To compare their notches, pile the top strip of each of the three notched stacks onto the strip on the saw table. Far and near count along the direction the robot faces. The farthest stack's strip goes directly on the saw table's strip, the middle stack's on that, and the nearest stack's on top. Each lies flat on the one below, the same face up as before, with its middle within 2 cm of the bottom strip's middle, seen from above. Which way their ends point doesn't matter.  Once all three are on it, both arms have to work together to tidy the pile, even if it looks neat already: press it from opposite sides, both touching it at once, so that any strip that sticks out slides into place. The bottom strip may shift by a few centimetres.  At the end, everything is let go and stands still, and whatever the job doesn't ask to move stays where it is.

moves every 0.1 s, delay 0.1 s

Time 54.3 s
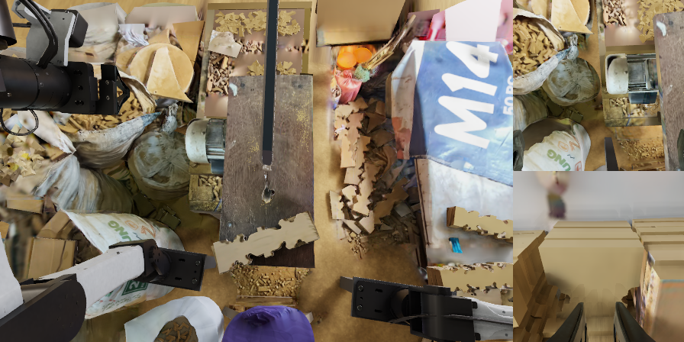C574 R673759222498600500499500400020 L428606319504589545600501491098

R499502501
R499502501
R499502501
R499501501
R499502501
R498502501
R498502500
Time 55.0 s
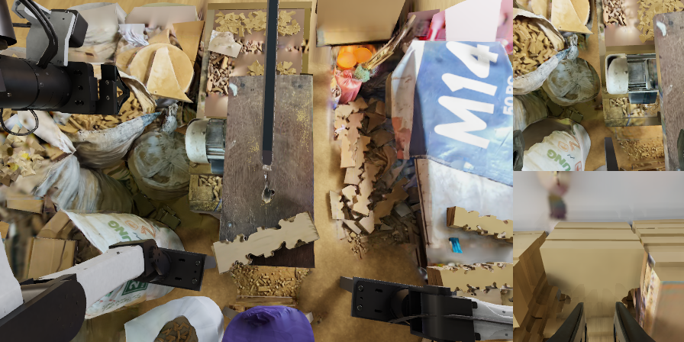C574 R673759222499600500500500400020 L428606319504589545600501491098

R497502500
R497502500
R499493500
R501485500
R494470500500500499500
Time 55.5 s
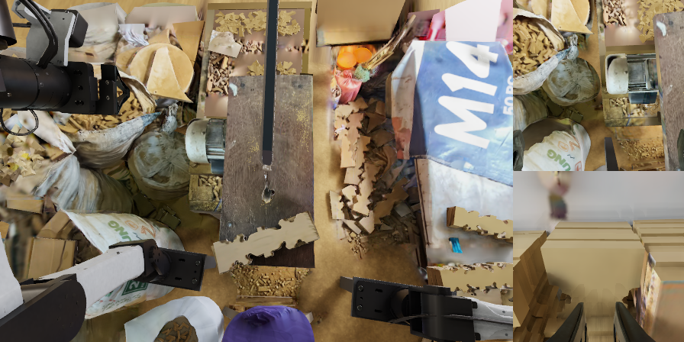C574 R673759222497600500500500400020 L428606319504589545600501491098

R488455500500500497500
R481454499500500494540
R483462498499500490540
R478476497499500489540
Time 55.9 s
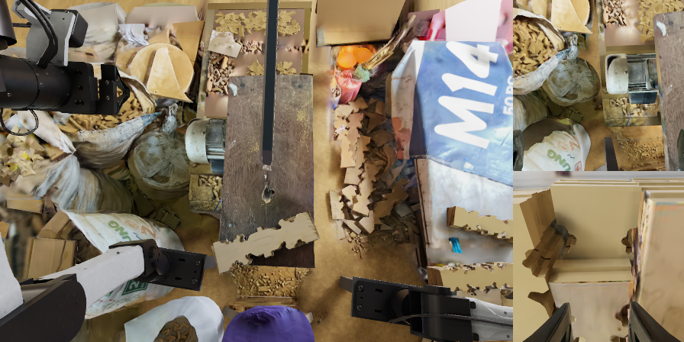C574 R663747223496600500500500400059 L428606319504589545600501491098

R472486498500500489521
R473490497500500489512
R477490497500500487500
R481490495500501486500
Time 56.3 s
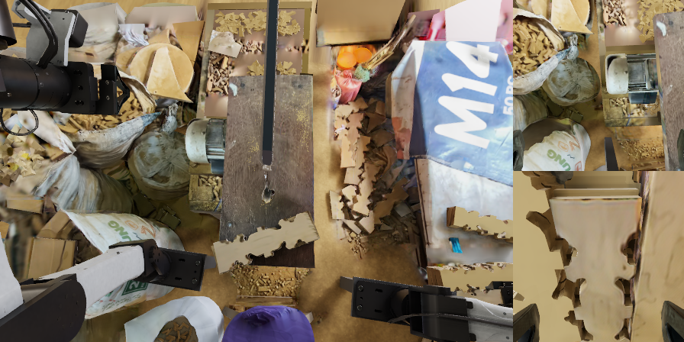C574 R646745224498600500501500400080 L428606319504589545600501491098

R481490495500501485500
R480491495500501485500
R479492496500501486500
R480493496500501486500
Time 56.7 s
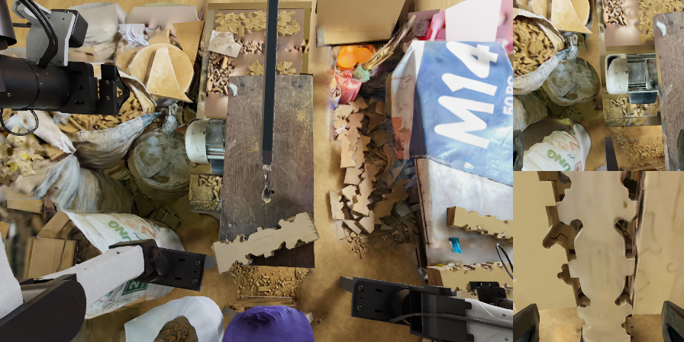C574 R632743223503600500501500400080 L428606319504589545600501491098

R483494496500500485500
R495494497500500486500
R498496497500500487500
R497498497500500489500
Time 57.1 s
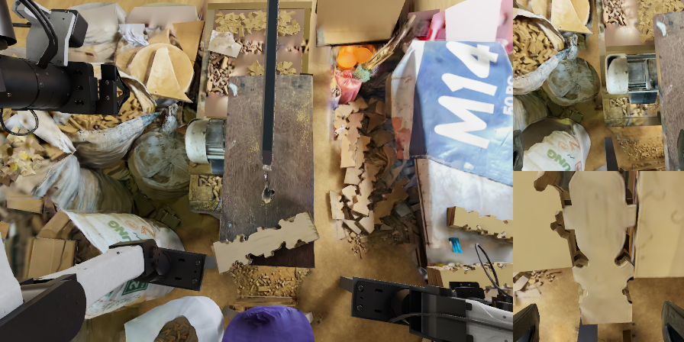C574 R625742223511599500501500400080 L428606319504589545600501491098

R490500498500501492500
R482502499501501496500
R483503500501500497500
R489502499501500496500
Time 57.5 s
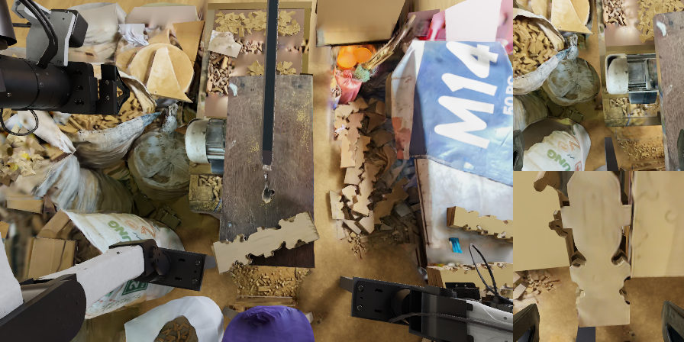C574 R622743222516599499501499400080 L428606319504589545600501491098

R490502500501500496500
R489502500501501497500
R488502501
R487502501
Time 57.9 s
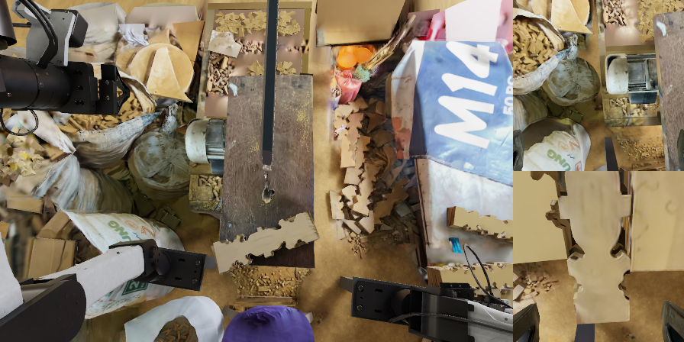C574 R620743222518598499501499400080 L428606319504589545600501491098

R489501501
R491500501
R493499500
R494499500
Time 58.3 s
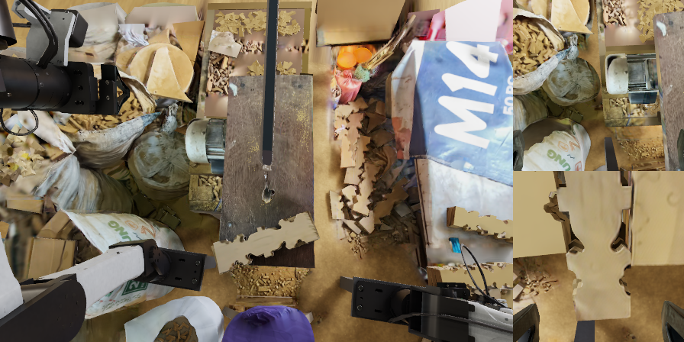C574 R619744222519598499501499400080 L428606319504589545600501491098

R492500501
R492500501
R493500501
R496500501
